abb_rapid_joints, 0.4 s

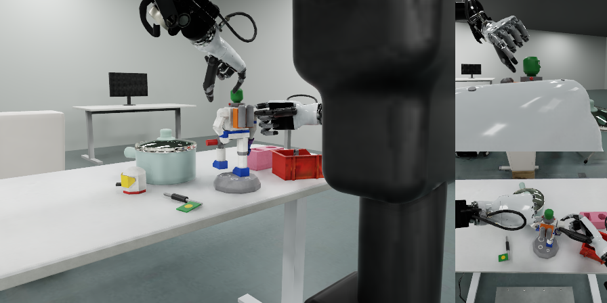R joints 11 -30 42 103 -68 -25 6, 380 -78 190, 21 92 33, 98 -22 1, 25, tips -67 134 179, -67 174 195, -65 125 142, -84 131 131, -103 137 119. L joints -116 42 41 -114 121 23 11, 362 34 237, 28 -24 -93, 1 -97 25, 62, tips 37 101 195, 39 192 208, 46 124 155, 66 127 146, 87 134 139. Camera -271 556 254, 75 -64 -18, -65 -76 0
T_ROB_R: MoveAbsJ [11.1,-29.5,41.6,103.3,-67.7,-25.1,5.7], vmax, fine, tool0;
T_ROB_R: g_MoveTo 25.4;
T_ROB_R: Set_thumb [-66.9,133.7,179.0];
T_ROB_R: Set_index [-67.2,174.3,195.1];
T_ROB_R: Set_middle [-65.3,125.0,142.5];
T_ROB_R: Set_ring [-83.8,131.0,130.5];
T_ROB_R: Set_little [-102.5,137.3,119.5];
T_ROB_L: MoveAbsJ [-116.3,42.2,41.1,-113.5,121.4,23.4,11.2], vmax, fine, tool0;
T_ROB_L: g_MoveTo 62.3;
T_ROB_L: Set_thumb [37.4,100.5,194.9];
T_ROB_L: Set_index [38.8,192.2,208.0];
T_ROB_L: Set_middle [45.5,124.3,154.7];
T_ROB_L: Set_ring [66.3,127.3,145.7];
T_ROB_L: Set_little [86.9,134.1,139.3];

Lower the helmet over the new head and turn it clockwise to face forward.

T_ROB_R: g_MoveTo 0.0;
T_ROB_R: Set_thumb [-67.0,133.4,179.2];
T_ROB_R: Set_index [-67.3,173.7,195.1];
T_ROB_L: MoveAbsJ [-107.2,52.4,41.1,-113.6,102.8,25.6,16.6], vmax, fine, tool0;
T_ROB_L: g_MoveTo 75.4;
T_ROB_L: Set_thumb [37.3,98.5,194.7];
T_ROB_L: Set_index [38.2,194.8,207.2];
T_ROB_L: Set_middle [45.5,124.3,154.6];
